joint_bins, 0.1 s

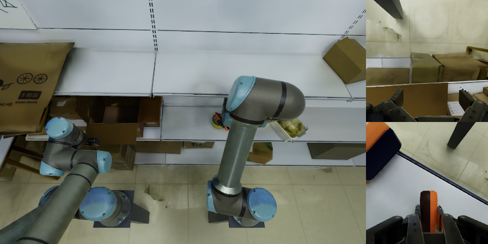R joints 79 -52 119 -155 -96 -40, 517 -295 82, -6 -8 -100, -49 87 -4, 27. L joints 86 -121 151 -132 -81 -3, 279 463 305, 20 15 -97, -3 99 15, 88. Camera -80 9 1193, 48 -2 -87, 0 -100 2

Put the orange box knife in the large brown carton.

142 127 131 112 118 129 0 128 128 128 128 128 128 255
